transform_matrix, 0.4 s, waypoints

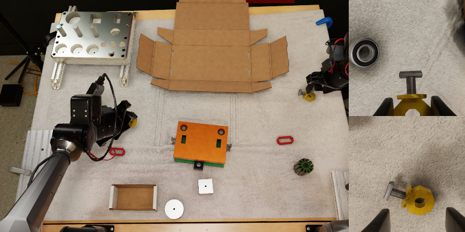R 405 -327 54, 6 21 -98, 8 -98 -20, 46. L 310 208 85, 44 -41 -80, 54 -59 60, 30. Camera 11 33 853, 37 6 -93, 0 -100 -7
right matrix: 0.995 0.080 0.063 0.405 0.065 -0.976 0.210 -0.327 0.079 -0.204 -0.976 0.054; gripper: 0.046
left matrix: 0.720 0.540 0.435 0.310 0.693 -0.590 -0.415 0.208 0.033 0.600 -0.799 0.085; gripper: 0.030

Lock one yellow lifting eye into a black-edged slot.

right matrix: 0.903 -0.422 0.080 0.402 -0.427 -0.863 0.270 -0.329 -0.045 -0.277 -0.960 0.053
left matrix: 0.548 0.813 0.195 0.288 0.719 -0.339 -0.606 0.150 -0.427 0.473 -0.771 0.097; gripper: 0.007
